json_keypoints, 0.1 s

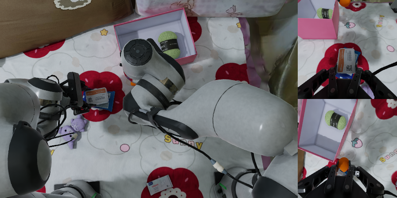R 410 42 150, 12 2 -99, -84 -53 -11, 36. L 383 233 29, 8 -58 -81, -99 -12 -2, 59. Camera 113 26 1111, 22 -2 -97, -7 -100 0
{"right": {"points": [396.2, 39.3, 268.7, 433.6, 56.5, 152.6, 386.9, 26.9, 146.4]}, "left": {"points": [372.4, 302.0, 126.7, 343.5, 228.0, 28.6, 421.6, 237.1, 30.2]}}

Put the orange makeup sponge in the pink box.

{"right": {"points": [420.1, 37.8, 278.6, 434.5, 45.4, 159.3, 419.1, 30.4, 158.4]}, "left": {"points": [373.2, 302.5, 125.8, 333.4, 227.6, 27.1, 433.2, 239.3, 29.2]}}
